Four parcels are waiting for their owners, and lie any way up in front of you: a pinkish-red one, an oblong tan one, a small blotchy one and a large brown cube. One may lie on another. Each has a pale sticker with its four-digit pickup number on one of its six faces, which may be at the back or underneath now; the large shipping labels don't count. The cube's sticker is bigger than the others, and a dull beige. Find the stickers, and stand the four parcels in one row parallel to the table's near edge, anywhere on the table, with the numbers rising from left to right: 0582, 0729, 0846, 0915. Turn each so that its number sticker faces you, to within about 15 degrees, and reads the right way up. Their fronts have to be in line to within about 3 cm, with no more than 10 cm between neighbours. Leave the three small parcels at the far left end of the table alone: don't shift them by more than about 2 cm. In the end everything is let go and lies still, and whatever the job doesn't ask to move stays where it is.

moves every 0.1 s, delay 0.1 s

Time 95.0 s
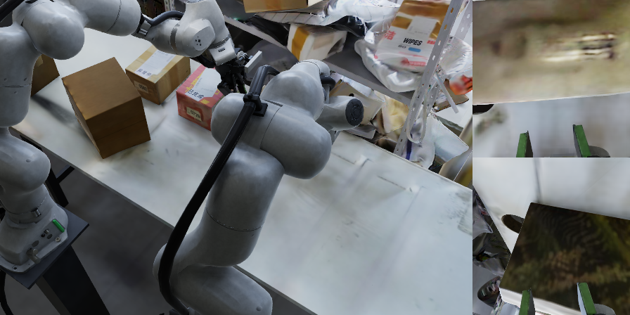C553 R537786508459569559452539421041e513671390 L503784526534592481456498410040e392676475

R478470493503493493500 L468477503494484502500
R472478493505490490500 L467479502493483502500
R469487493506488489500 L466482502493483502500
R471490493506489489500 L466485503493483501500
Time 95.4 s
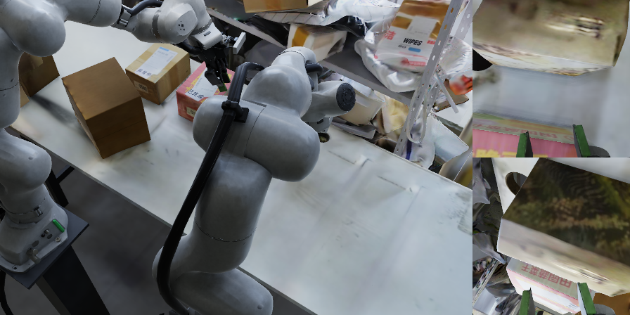C553 R528774506459570558468549419041e506664383 L490774529536592481479489403040e385668469

R484495495504494494500 L479494501496491501500
R482497495504494493500 L481493501495491501500
R476499494506490491500 L476490502493486502500
R480498496504494494500 L477491503496490501500
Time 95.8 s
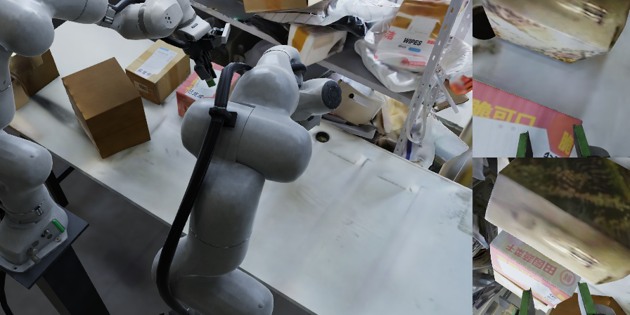C553 R519772505460571558486558420041e502661380 L480771530537591481498480402040e380663464

R481497495504494493500 L477490500496490501500
R479498495505490490500 L478492499494486501500
R480499495503494493500 L479493503496490501500
R479498495504494493505 L478490501495490501505
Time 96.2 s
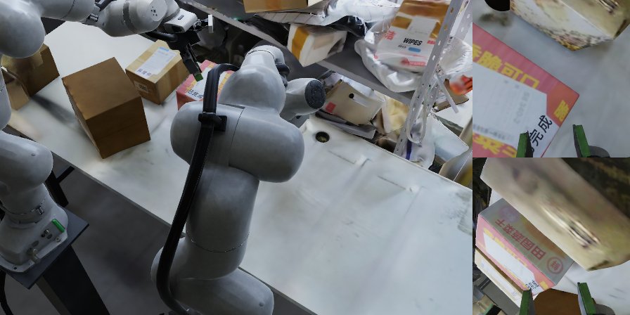C553 R509771503461572558502563423041e498660378 L470767532539590482515474405040e376660459

R478499494506489491505 L478491501493486501505
R481499495504493494500 L478493502496491501500
R481500495503494493500 L477491501496491501500
R478501494505490490500 L478490501493486501500
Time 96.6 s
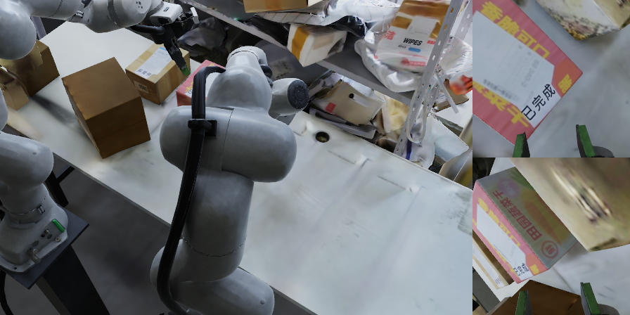C553 R501770502461572557518567428046e494658375 L461764534540590482531468410045e372658455

R481502495504494493500 L478493502495490501500
R480502495504494493506 L478490501495490501507
R478504494505489491506 L478491501493486502507
R482503495503493494505 L479493502496490501505
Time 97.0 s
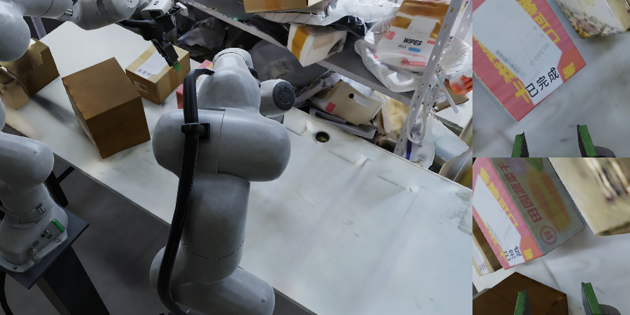C553 R492771501462573557536569436050e492657374 L452761535542589482547462421050e370656451

R482502495504494493500 L478491501495491500500
R478503494506490491500 L479491500493486501500
R481504495503494494500 L479492502495490501500
R481503495503494493507 L478490502495491501507
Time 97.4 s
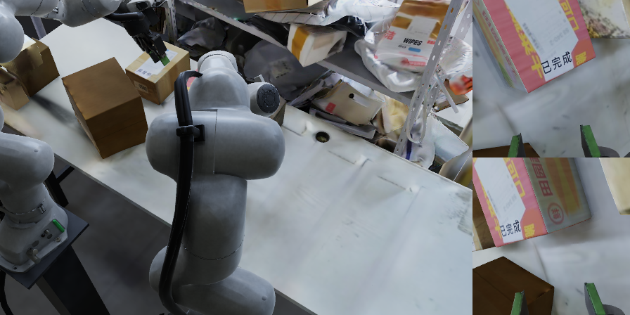C553 R483772499462573557550568446052e489657374 L442757537543588482561457433052e367655448

R479502495505489490507 L478491501493487501507
R468505493506487489508 L465489505492483502508
R469505492506489489500 L464488503492483502500
R473504493506489489500 L469491502491484502500
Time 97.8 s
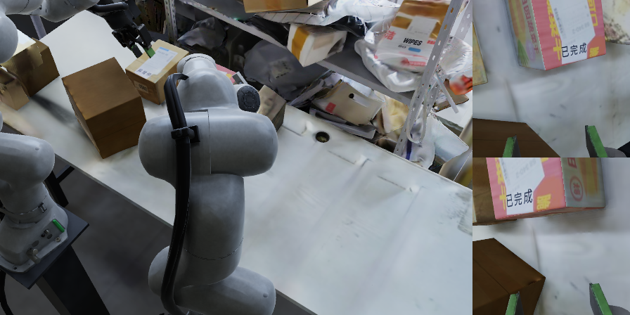C553 R470774497463574556569562463063e486657374 L429752539545588483575452455062e364654444

R473505494506488489500 L468494504491484501500
R471506494505488489500 L466494505491484501500
R472506495505488490500 L469494504491484502500
R473505495506489490500 L469496503491484502500
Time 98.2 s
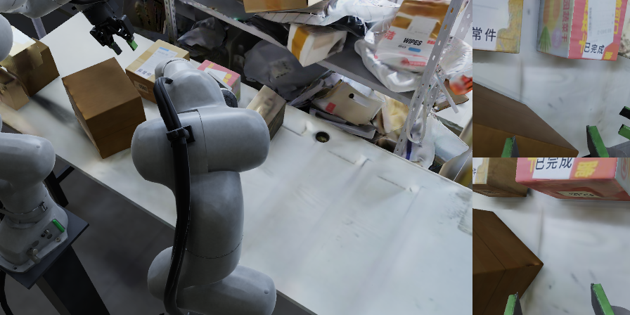C553 R459776495464575555582554480063e484657374 L416751542547586482584450478062e362653442

R473505495506489490500 L468498504491484502500
R473505495506488489500 L467499504491484502500
R472505496505488489500 L467501504491485502500
R472505495505488490500 L468504504491485502500
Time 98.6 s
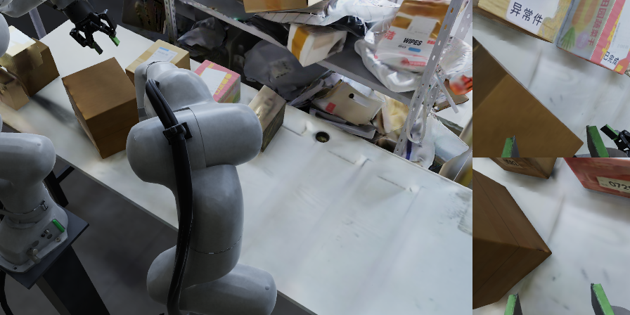C553 R447777493465576555591542501063e481658377 L402750544549586483587451506062e360653443

R471506495505488489500 L468507505490484501500
R472505495505488489500 L469509506490484501500
R471505495505488489500 L469509506490485501500
R471505494506487489500 L472514505491486502500
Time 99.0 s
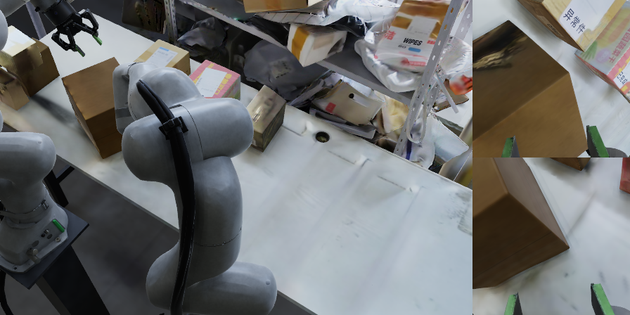C553 R434779491466577554594526522063e478660381 L389754546551584483583456534062e358654446

R473505496506488490500 L476517504493488502500
R484503498503493494500 L487513502496494501500
R489503499502495495500 L496513500498498500500
R489502497502494494500 L499514500
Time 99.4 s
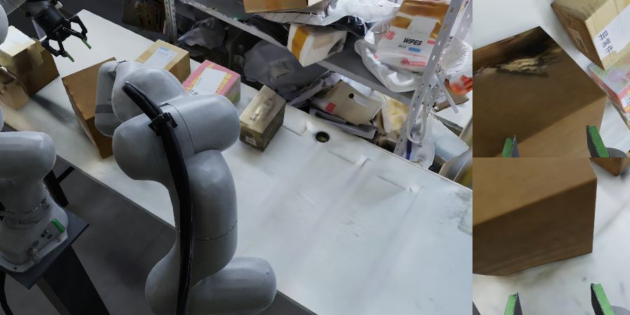C553 R424781489466577554592513538063e473662383 L380760548552584483578461549062e356655450

R485502496502494494500 L498517501500498500500
R490503497502496495500 L499514501
R497502500501498498500 L500506499
R496501499501498499500 L501505499
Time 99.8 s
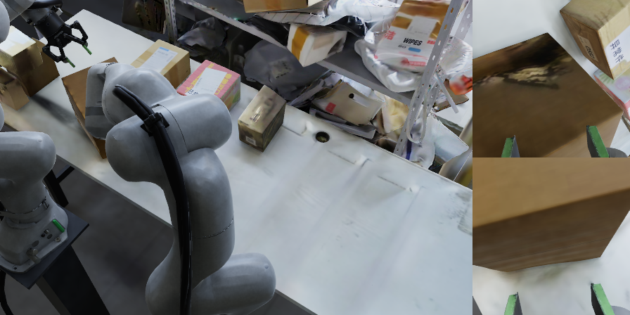C553 R419781488467578554589506546063e470663384 L379766548552584483578462550062e356656452

R497501499501498498500 L502506500
R494502497501498497500 L502508500
R494502498501498497500 L502507500
R496501499501498497500 L501506500
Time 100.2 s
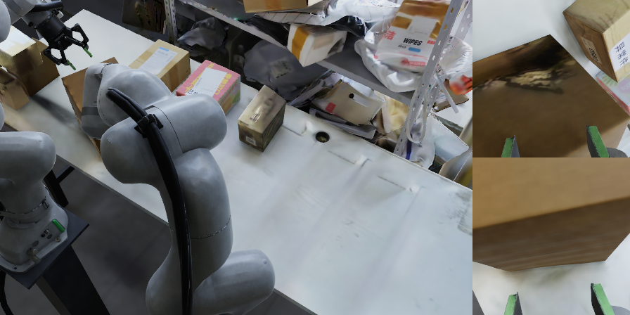C553 R416782488467578554587503549063e468664384 L379768548552584483578462550062e356656454

R497502499500498498500 L501507500
R498501499 L502504500
R501501499 L502501500
R502501499 L502499499
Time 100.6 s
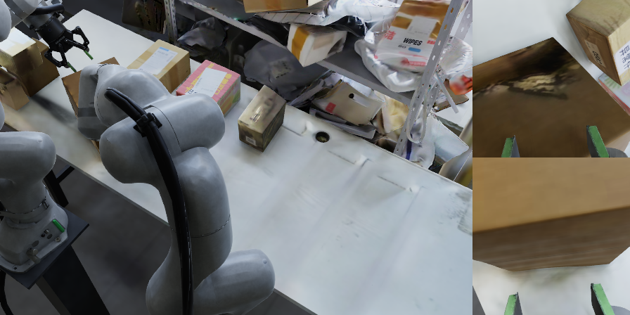C553 R415782488467578553586501551063e467664385 L379771548552584483578462550062e356656455

R502500498
R501500498
R501500498
R502500498
R502500499
R502500499
R501500498
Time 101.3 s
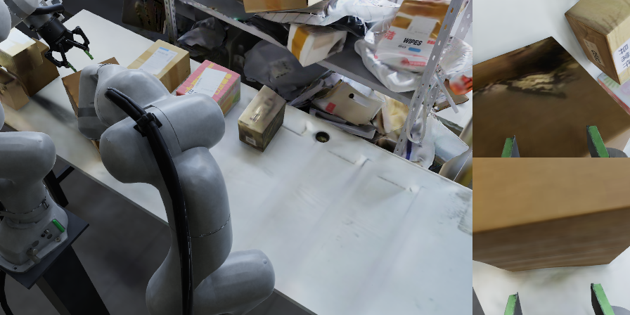C553 R415782488467578553586501551063e467664385 L379770548552584483578462550062e356656454

R501501498
R501501498
R502501498
R502501499
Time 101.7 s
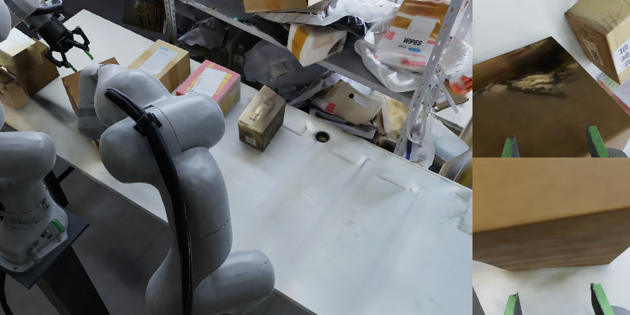C553 R415782488467578553586501551063e467664385 L379770548552584483578462550062e356656454

R502500498
R501500498
R501500498
R501506499 L500511500
R502512499 L500521500
R499519501 L501533500
R499520504 L502536500
